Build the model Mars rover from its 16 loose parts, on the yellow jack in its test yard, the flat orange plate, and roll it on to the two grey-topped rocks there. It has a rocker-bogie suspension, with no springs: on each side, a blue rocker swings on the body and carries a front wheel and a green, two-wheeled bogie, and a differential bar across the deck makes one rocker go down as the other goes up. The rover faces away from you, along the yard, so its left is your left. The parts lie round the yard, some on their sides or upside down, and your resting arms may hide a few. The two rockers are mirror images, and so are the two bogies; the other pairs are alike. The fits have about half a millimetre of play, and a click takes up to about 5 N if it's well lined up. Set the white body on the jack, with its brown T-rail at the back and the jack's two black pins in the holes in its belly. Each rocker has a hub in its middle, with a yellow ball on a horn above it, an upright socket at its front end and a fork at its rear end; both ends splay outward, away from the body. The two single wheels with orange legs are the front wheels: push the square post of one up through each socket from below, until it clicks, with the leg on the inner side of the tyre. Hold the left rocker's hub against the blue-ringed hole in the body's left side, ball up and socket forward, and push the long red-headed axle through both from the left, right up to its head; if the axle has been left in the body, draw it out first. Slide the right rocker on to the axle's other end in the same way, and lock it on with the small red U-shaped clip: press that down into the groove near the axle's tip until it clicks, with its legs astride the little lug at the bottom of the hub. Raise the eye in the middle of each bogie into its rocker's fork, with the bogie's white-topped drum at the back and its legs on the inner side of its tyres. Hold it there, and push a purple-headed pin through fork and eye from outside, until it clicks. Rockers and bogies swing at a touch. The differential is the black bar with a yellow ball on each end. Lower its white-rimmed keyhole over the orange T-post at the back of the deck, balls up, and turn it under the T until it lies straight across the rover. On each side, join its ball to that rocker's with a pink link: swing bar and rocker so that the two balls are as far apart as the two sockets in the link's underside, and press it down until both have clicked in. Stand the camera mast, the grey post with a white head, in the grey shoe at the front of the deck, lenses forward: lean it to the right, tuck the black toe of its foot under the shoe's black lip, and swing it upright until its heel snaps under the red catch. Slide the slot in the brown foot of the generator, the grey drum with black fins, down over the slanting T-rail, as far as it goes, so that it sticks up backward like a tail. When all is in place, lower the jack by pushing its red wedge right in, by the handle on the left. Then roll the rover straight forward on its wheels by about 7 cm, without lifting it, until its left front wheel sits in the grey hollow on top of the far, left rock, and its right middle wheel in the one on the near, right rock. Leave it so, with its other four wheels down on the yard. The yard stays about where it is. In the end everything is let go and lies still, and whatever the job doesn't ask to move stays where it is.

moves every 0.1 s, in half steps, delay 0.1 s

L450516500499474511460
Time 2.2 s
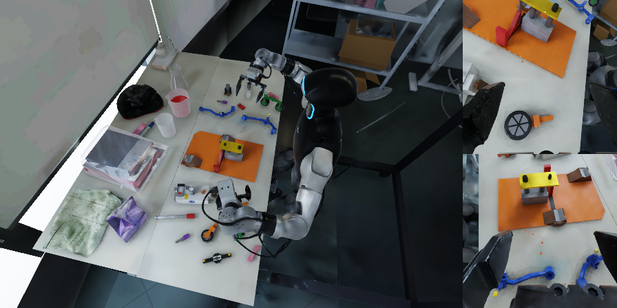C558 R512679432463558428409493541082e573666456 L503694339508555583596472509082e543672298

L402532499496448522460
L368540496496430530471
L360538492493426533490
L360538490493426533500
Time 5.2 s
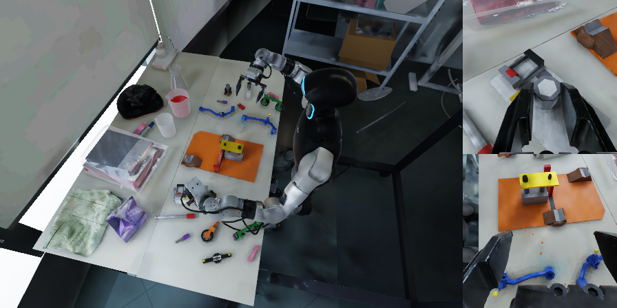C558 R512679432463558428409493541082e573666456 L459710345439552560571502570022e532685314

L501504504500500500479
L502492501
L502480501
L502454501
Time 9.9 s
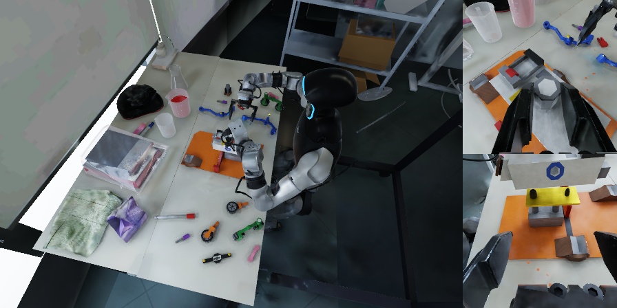C558 R505694414475544414404502529082e565672453 L497683389455551574586502551022e524681323

L510508520
L513508525503504495490
L506508515
L502506508
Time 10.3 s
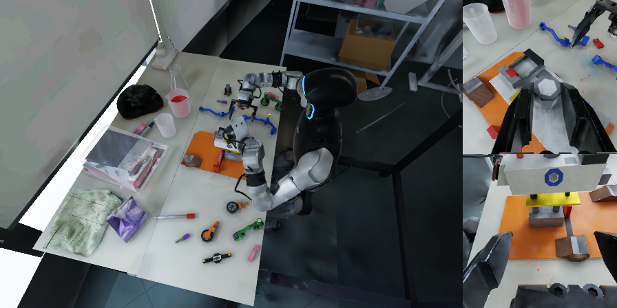C558 R505694414475543413404502529082e565671454 L499683392456551574587502550022e523679322

L499506504e499496498
L499506504
L499506504
L499504504
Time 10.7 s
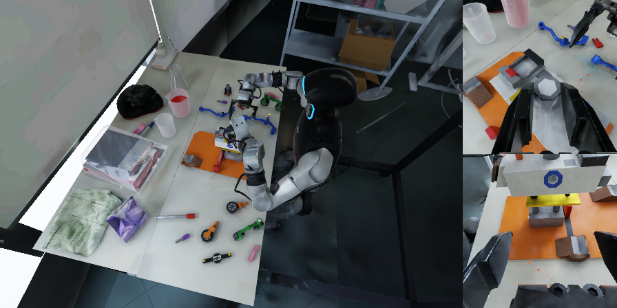C558 R505694414475543413404502529082e565671454 L499683392457551574587502549022e523679322

L496504501
L496504499
L498504499
hold
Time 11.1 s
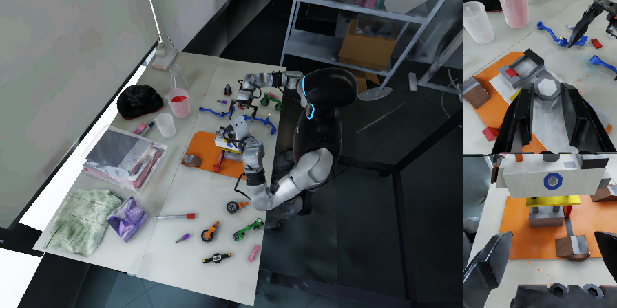C558 R505694414475543413404502529082e565671454 L499684393457551575587501549022e523679322

hold
hold
hold
L502506499
L503512497498500501490
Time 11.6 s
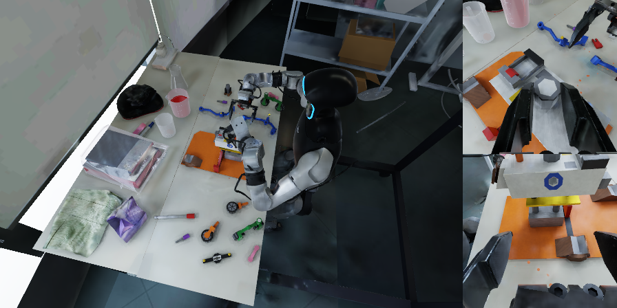C558 R505694414475543413404502529082e565671454 L499684393457551574587501550022e523679322

L503512497
L504506499
hold
hold
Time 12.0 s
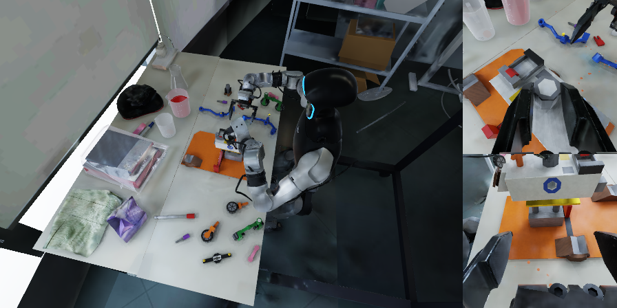C558 R505694414475543413404502529082e565671454 L499686392456551574586501550022e524680322

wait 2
L501506502
L501510502
L500512500
L500510500
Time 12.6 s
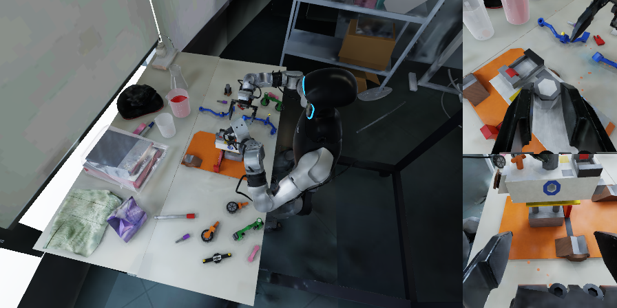C558 R505694414475543413404502529082e565671454 L499687392457552574587501550022e524681322

L500508500
L501508502
L501508502
L500506500
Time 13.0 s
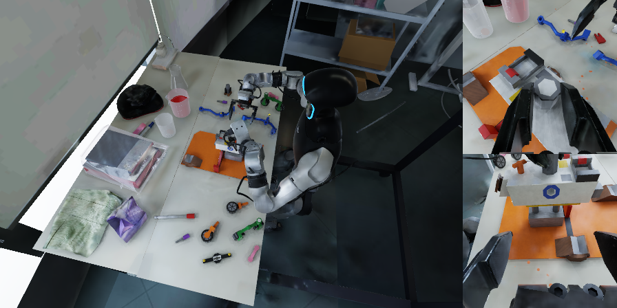C558 R505694414475543413404502529082e565671454 L499688392457551574587501550022e525682321

L500506500
L500510500
L500512500
L500512500
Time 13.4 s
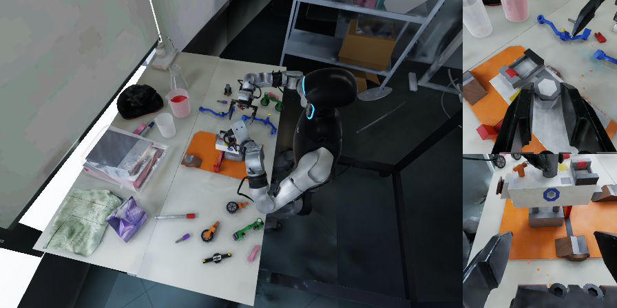C558 R505694414475543413404502529082e565671454 L499689392457551574587501550022e526683321

L500508500
L500506500
L500500500
L500500500500500500490
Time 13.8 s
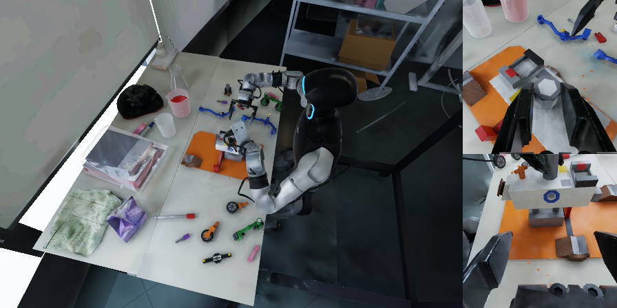C558 R505694414475543413404502529082e565671454 L499690393457551575587501550022e526684321

hold
hold
R502458514523494516460 L500498500
R504416528549486534460 L499498498
R507400533565478544460 L501498498500500500514
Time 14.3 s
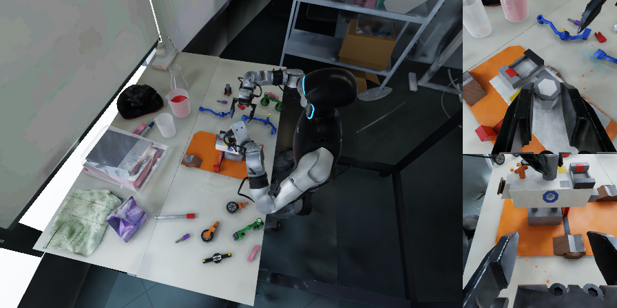C558 R505690416473549417404494527059e566667454 L499690393457551575587501550022e526684321

R511412530566474543478 L499498498500500500513
R513438532566470542491 L510486478500500500510
R516454533566466542500 L526478459
R518482532565460538500 L509466452503498503500
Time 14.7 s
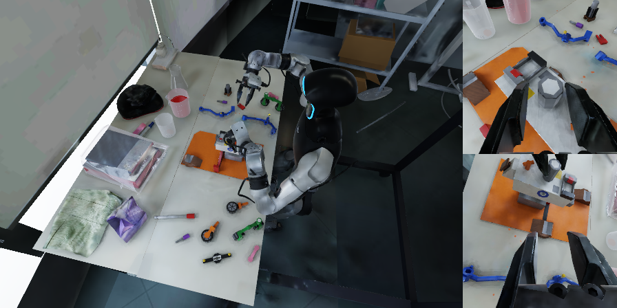C558 R507674421469571436408462502028e568654456 L499688390455550574586502551033e527683320

R519498530564456536500e522462496 L488460458508496506500
R525514528563450532500e524462495 L431460468513494517500
R529524527562446528500 L389462475516494529500
R534538524560442520500 L369474464499502546500e508484477
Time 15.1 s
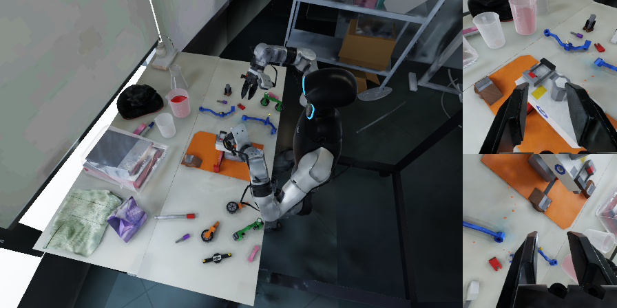C558 R511673425467585458423450460028e571647455 L495680385452541577586503551033e529680314

R534540526561442518500 L380484451482512561500
R539560528560438514500 L421510448459528560500
R542580532559436510500 L451526452447536555500
R546608537557436504500 L478550444434538540500
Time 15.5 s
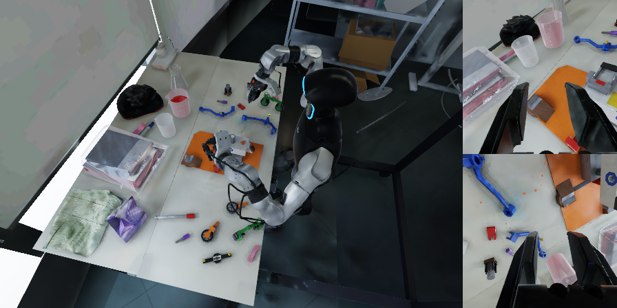C558 R519682429470593479450465421028e575643454 L476679377447534578584535541033e530676309

R546624539556436499500 L489562439430538530500
R547644543552442493500 L499572423424534519500
R545648548550448492500 L504578412422530512500
R527596538534468496500 L510578395420526504500
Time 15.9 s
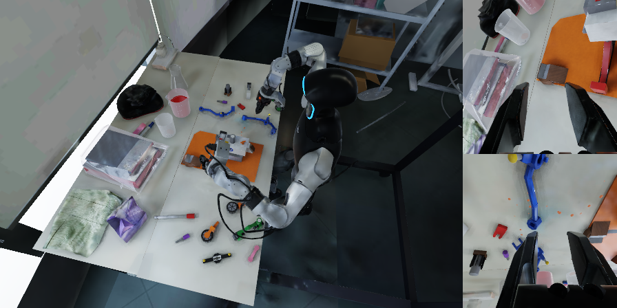C558 R527704434475597498484494401028e576640453 L475690365457557570581559501033e531669305

R511542524519486501500 L511576387420524498500
R504510513508496500500 L514568375419520492500
R504506507 L518562366418516488500
R504506505 L523550354416510484500
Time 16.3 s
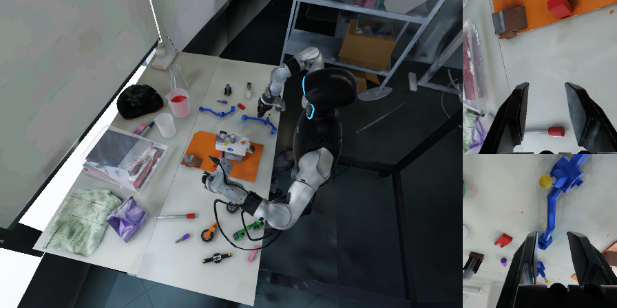C558 R529712438474597506495504400028e576646455 L478703345468585542578549461033e532663303

R505506505 L527542347418508482500
R503506503 L528532342417506480500
R503504503 L529530340417504480500
L519516391446500486500
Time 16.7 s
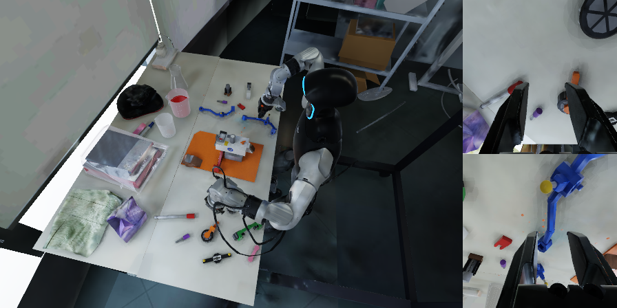C558 R530712438475597506496505400028e575646455 L483710321479598498576515437033e532660301

L509504443474498495500
L500496477494496500500
L498494486496494501500
L499496488498494501500
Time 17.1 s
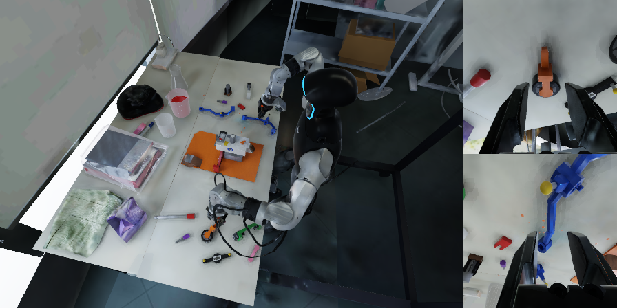C558 R530713438475597506496505400028e575646455 L485712312483597483575501434033e533659301

L499496488498494501500
L498496492
L498498494
hold
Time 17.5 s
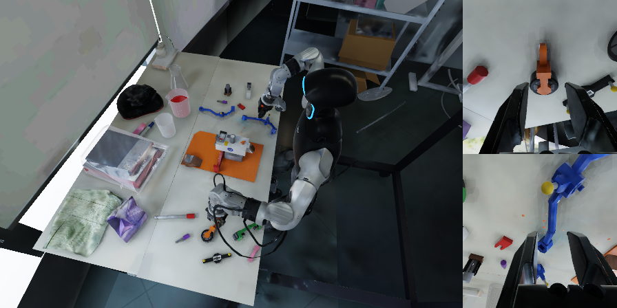C558 R530713438475597506495505400028e575646455 L484711310483597481576501436033e533659301

hold
hold
R490516501501502502500 L492514494499494502500
R482532501499504504500 L484526488498490507500
R480544502 L484540486498492507500
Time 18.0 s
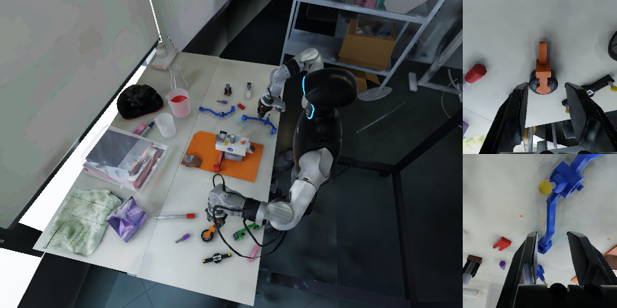C558 R529714437475597505495503400028e575648455 L484712310483597481578501437033e532659301

R484546509 L489546484
R488538508 L493540490
R491528507 L495530491
R495514504 L499518496
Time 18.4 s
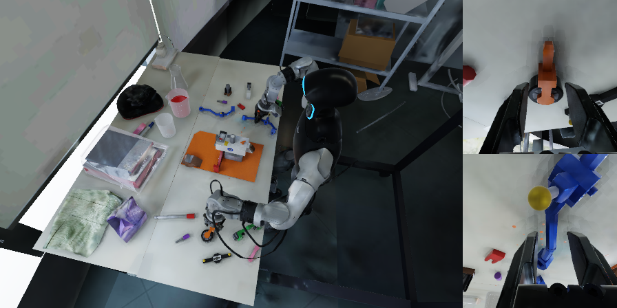C558 R526722438474596505493503400028e573658456 L482719308481596480580503440033e531662303

R496504501 L501510498
R498500499500498500472 L502506501499500498467
R496498495500498500472 L502506501499500498467
R496498495501498502487 L502504501499500498481
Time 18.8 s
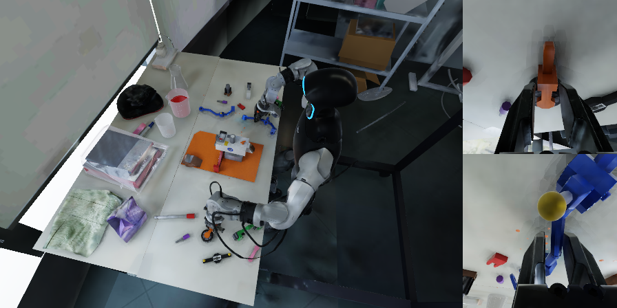C558 R526723439474596506493505400012e573659456 L481720307481596479580503440018e531663303

R498498494501498502491 L502504501499500498483
R498498494498500501491 L502504501499500498483
R497498497500500500491 L502504501499500498483
R498486499 L502492501
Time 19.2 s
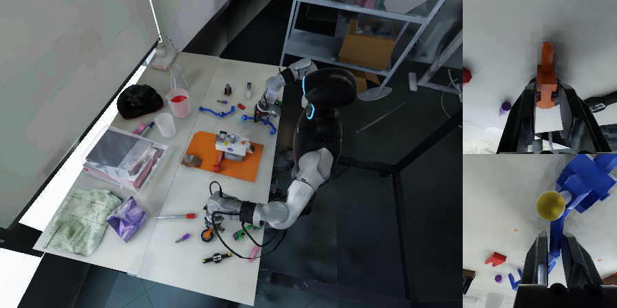C558 R526723439474596507493505400010e573659456 L481720307482596479580502440017e531663303

R500476500 L502480501
R501452498 L501454502
R499432496 L497428503
R500450494 L498444507
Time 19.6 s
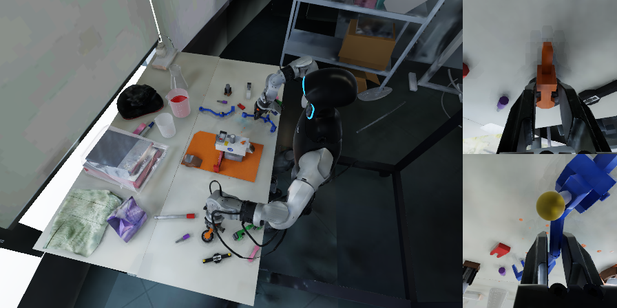C558 R526718439474596508493506400010e573656456 L482716306483596477580500440017e531662303

R502478493 L500472506
R500496494 L499490504
R499496498 L497492503
L497492503
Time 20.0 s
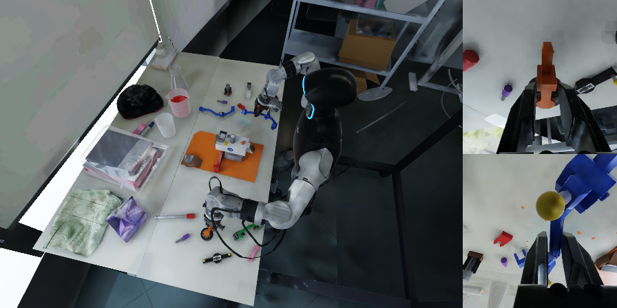C558 R526714439474596507493505400010e573652456 L482712307483596477580500440017e531659302

L496490501
L497492503
L497496503
L498498501
